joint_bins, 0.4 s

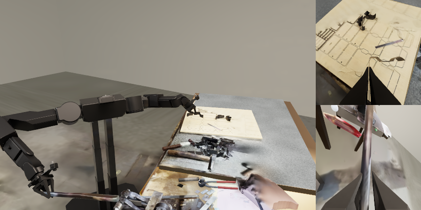R joints -33 87 57 -114 -43 3 12, 511 -359 50, 77 34 -53, 62 -60 51, 21. L joints -68 -38 82 114 59 50 -69, 96 706 111, 10 66 -75, 98 -17 -3, 2. Torso joints 80. Base. Camera 1503 -307 799, -84 41 -34, 44 90 0

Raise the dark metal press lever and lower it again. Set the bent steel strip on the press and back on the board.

127 130 127 127 127 130 129 0 146 139 99 126 123 123 152 0 128 128 128 127
